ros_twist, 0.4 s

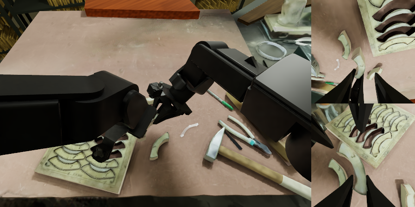R 521 -9 82, -32 63 -71, 89 46 1, 20. L 479 35 127, 22 -13 -97, 50 86 0, 37. Camera 275 -7 500, 58 -1 -81, -1 -100 0

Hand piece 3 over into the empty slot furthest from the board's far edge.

right_twist: {linear: {x: -0.001, y: 0.002, z: -0.001}, angular: {x: -0.01, y: 0.00, z: 0.01}}
right_gripper: {position: 0.000}
left_twist: {linear: {x: 0.010, y: -0.013, z: -0.027}, angular: {x: 0.02, y: 0.01, z: 0.07}}
left_gripper: {position: 0.038}
